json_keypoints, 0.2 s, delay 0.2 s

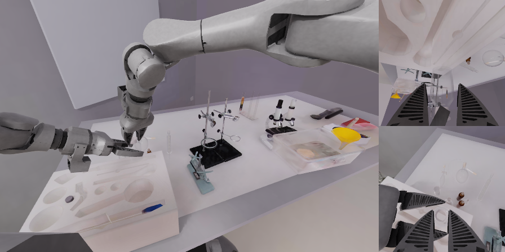R 256 243 292, 36 34 -87, 69 -72 0, 33. L 256 246 245, 57 -57 -59, 70 71 -1, 74. Base. Camera -235 23 636, 87 0 -50, 0 -100 0
{"right": {"points": [212.6, 201.9, 396.7, 237.1, 262.2, 292.4, 273.9, 223.9, 292.5]}, "left": {"points": [187.2, 314.9, 315.6, 288.9, 279.6, 244.9, 223.2, 213.0, 245.4]}, "base": [0.0, 0.0, 0.000]}

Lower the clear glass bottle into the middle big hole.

{"right": {"points": [211.2, 203.7, 397.1, 237.3, 262.3, 292.9, 270.8, 227.7, 292.9]}, "left": {"points": [187.7, 314.4, 315.6, 283.1, 273.1, 244.7, 229.6, 219.1, 244.9]}, "base": [-0.3, 0.0, 0.000]}
